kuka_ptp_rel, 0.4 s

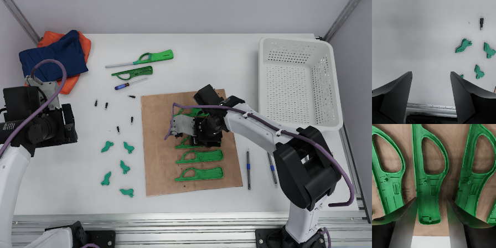R joints 33 115 79 -43 -16 -60, 317 -73 23, -2 33 -94, 100 8 1, 43. L joints 8 73 61 -49 0 1, 277 346 151, 48 5 -88, 12 -99 1, 53. Camera 10 10 870, 39 -2 -92, -1 -100 1

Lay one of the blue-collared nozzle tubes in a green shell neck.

R: PTP_REL {A1 0.00, A2 -1.67, A3 3.50, A4 -5.17, A5 0.02, A6 0.01}
R: GRIP(42.3)
L: GRIP(53.4)
